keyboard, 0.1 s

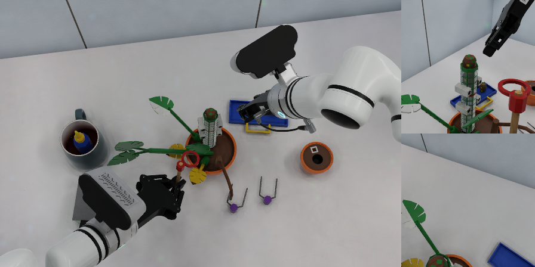R 91 829 368, -26 90 35, 83 2 56, 27. L -39 864 235, 57 57 59, 73 -1 -69, 5. Camera 1030, 0 94 35, 100 0 0

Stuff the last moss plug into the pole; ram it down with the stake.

R> d8 f10 w4 k2 e2 l1 x1 L> x5
